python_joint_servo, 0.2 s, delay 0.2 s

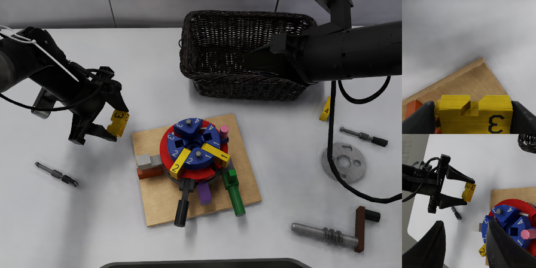R joints 18 84 -72 50 52 -9, 333 -77 292, 35 75 -56, 27 -66 -71, 31. L joints -8 108 -74 -29 56 -60, 365 163 85, 4 -38 -92, 94 -29 16, 52. Camera -9 9 698, 50 -1 -87, -1 -100 1
right.servo_j([0.317, 1.470, -1.262, 0.872, 0.903, -0.164])
right.gripper.move(0.031)
left.servo_j([-0.135, 1.890, -1.294, -0.500, 0.972, -1.054])
left.gripper.move(0.052)

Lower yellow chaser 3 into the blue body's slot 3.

right.servo_j([0.407, 1.549, -1.294, 0.842, 0.783, -0.095])
right.gripper.move(0.030)
left.servo_j([-0.210, 1.808, -1.290, -0.697, 0.919, -1.181])
left.gripper.move(0.011)
